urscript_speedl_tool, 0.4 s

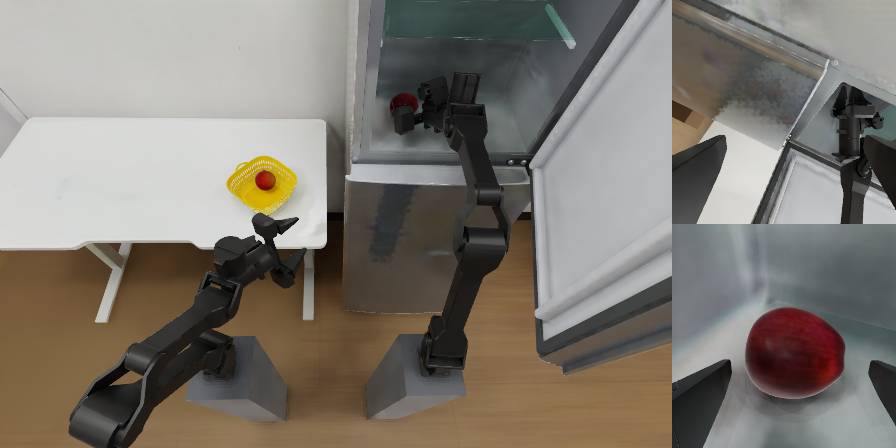R 218 584 744, -37 43 83, 91 0 41, 86. L -70 699 415, 70 16 69, -19 -90 40, 85. Camera 964, 2 84 54, 100 -3 0

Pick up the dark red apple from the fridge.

speedl(in_tool([-0.001, -0.002, 0.055, 0.03, 0.00, -0.01]), a=5) # right
rq_move(0) # right
speedl(in_tool([0.000, 0.000, 0.000, 0.00, 0.00, 0.00]), a=5) # left
rq_move(0) # left
